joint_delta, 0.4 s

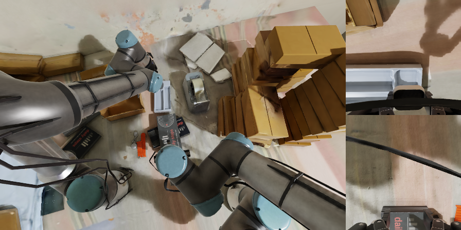R joints 138 -104 139 -132 -95 34, 156 29 93, 15 4 -99, -24 97 0, 56. L joints 67 -70 112 -143 -103 59, 567 141 65, 9 -28 -96, 99 12 6, 50. Camera 81 2 761, 37 5 -93, 7 -100 -3

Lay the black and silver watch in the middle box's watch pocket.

R500500500500500500501 L501512504485500502461
